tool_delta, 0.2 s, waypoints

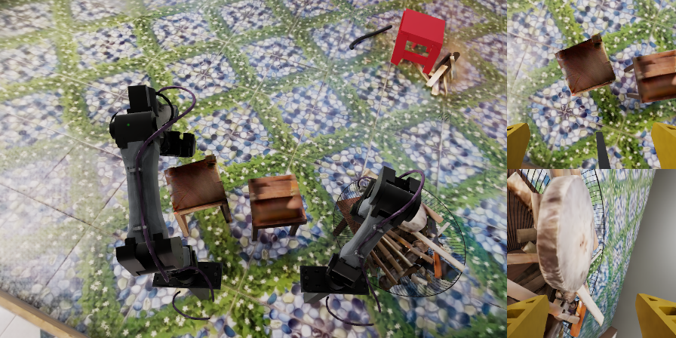R 534 970 431, 82 52 25, 49 -86 15, 65. L -212 649 465, 3 88 47, 100 0 -6, 93. Camera 1398, 2 85 52, 100 -3 0

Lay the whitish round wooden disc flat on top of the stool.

R504448552500498502499 L500500500
